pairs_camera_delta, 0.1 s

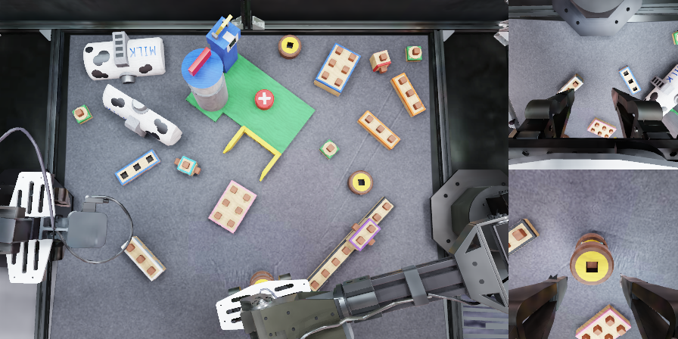R 15 224 718, -1 13 99, -97 24 -4, 53. L -313 88 640, 1 12 99, 1 -99 12, 53. Camera 844, 0 -12 -99

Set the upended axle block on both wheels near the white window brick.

R: position x=+0 y=+0 z=-3 rotation rx=-0.2 ry=-0.4 rz=-0.2 grip=+1 | L: position x=+0 y=+0 z=+0 rotation rx=-0.1 ry=+0.0 rz=+0.0 grip=+1
